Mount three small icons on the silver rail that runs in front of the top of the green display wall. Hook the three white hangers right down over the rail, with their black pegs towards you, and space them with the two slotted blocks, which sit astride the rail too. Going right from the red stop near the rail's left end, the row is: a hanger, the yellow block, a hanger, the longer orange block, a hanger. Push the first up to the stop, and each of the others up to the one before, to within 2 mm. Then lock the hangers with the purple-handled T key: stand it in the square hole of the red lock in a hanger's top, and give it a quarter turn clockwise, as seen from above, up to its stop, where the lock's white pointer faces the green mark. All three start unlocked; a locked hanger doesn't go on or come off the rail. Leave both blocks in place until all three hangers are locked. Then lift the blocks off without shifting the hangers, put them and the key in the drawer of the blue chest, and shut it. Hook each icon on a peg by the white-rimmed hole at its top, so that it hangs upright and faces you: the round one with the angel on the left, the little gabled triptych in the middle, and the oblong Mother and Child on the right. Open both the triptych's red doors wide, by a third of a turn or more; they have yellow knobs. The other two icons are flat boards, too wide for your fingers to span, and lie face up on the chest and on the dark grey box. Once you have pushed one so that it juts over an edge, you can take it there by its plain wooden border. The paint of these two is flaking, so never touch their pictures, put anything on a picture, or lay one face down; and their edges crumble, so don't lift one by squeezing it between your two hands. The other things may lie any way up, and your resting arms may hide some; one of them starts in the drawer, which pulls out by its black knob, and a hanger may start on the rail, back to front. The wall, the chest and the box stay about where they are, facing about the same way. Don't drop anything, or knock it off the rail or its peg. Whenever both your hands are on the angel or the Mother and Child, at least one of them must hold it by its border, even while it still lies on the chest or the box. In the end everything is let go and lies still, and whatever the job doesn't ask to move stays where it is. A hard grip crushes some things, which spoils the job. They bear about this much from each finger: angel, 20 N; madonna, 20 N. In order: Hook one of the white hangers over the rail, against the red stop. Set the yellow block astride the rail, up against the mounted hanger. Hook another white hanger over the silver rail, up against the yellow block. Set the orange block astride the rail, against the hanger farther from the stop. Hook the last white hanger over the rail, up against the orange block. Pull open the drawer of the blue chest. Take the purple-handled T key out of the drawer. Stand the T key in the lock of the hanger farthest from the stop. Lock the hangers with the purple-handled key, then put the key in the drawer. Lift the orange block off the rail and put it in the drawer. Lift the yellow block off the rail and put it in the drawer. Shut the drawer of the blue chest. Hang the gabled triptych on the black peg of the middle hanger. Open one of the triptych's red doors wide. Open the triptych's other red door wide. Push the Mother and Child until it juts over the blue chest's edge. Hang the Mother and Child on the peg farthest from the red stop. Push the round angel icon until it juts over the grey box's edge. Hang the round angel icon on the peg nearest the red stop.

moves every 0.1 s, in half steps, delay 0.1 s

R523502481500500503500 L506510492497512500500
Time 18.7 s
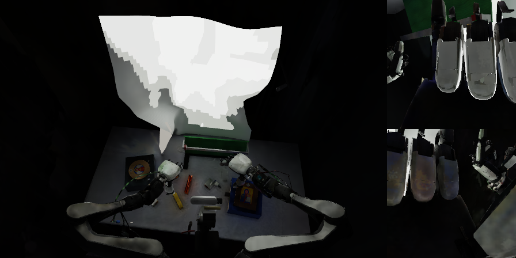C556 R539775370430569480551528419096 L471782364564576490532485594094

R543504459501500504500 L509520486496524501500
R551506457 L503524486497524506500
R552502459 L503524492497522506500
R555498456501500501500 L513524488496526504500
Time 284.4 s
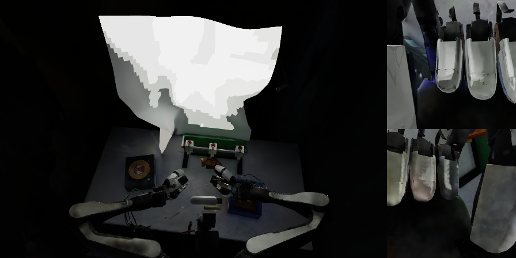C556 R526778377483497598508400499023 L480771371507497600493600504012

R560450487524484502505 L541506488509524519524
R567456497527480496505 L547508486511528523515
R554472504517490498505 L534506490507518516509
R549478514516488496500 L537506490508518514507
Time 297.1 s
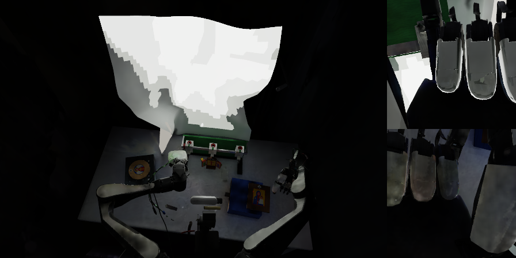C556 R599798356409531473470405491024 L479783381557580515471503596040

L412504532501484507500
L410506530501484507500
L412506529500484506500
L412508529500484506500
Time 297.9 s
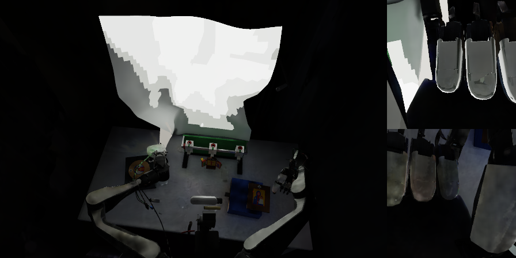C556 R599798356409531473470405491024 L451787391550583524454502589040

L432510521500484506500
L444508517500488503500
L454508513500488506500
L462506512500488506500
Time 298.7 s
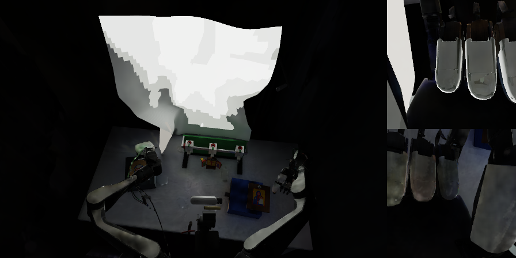C556 R599798356409531473470405491024 L435790397542586530442500581040

L480504505500494503500
L477504505500494503500
L483502505
L489500503
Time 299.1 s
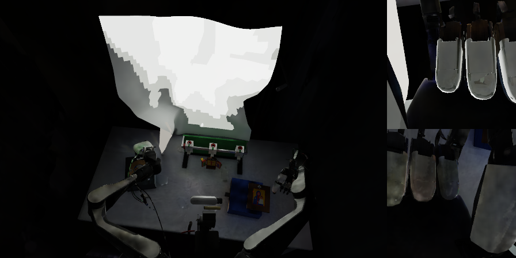C556 R599798356409531473470405491024 L433791398540586531440500580040

L494500500
L494500500
L494498500
L494498500
L494498500
hold
R486506494
R475510491
R471508489
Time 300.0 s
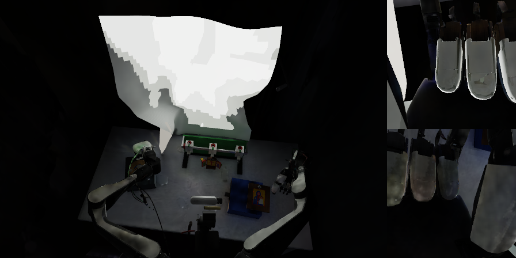C556 R598799356409531473470405491024 L432791398540586531439500579040

R480504494
R486504494
R489504494
R486504494
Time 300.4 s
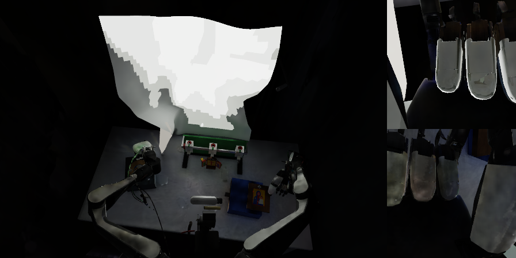C556 R594800355409531473470405491024 L432791398540586531439500579040

R485504495
R486504497
R487504495
R492502497
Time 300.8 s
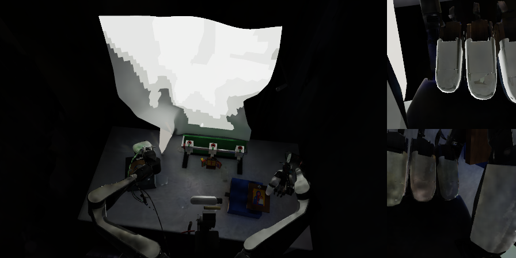C556 R591801354409531473471405491024 L432791398540586531439500579040

R496500498500500500473
R500500500501500499473
R501500501501500499484
R501500501500500500493
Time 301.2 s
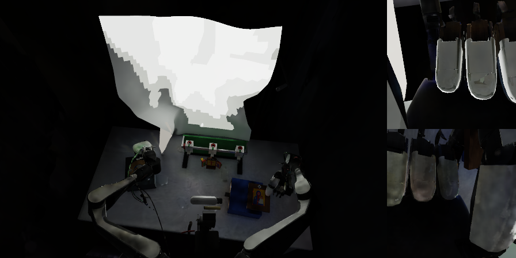C556 R590801353409531473470405491010 L432791398540586531439500579040

R501500501500500500493
R500502500500500500493
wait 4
R507478499504498502493
R514456498508496500493
R516444499521494502493
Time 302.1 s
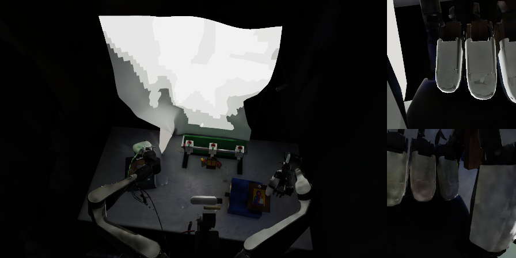C556 R591800353409531472471405489010 L432791398540586531439500579040

R510444499534492504493
R499450496539492507493
R494454494541490505493
R487460495540492504493
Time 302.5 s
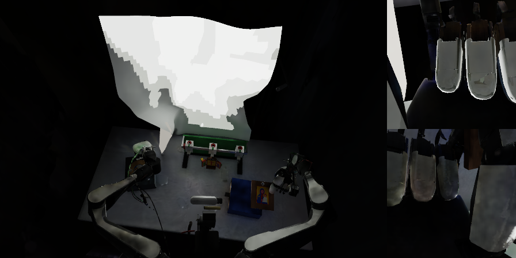C556 R593791353410536473474409467010 L432791398540586531439500579040

R482464498541494502493
R475466499540494501493
R472466502540496501493
R464466506541496502493
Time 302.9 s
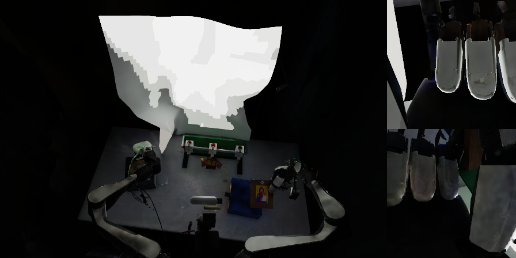C556 R590785354412542479476422443010 L432791398540586531439500579040

R462468509541496502493
R460468513541498502493
R457468516541498502493
R456468517542500501493
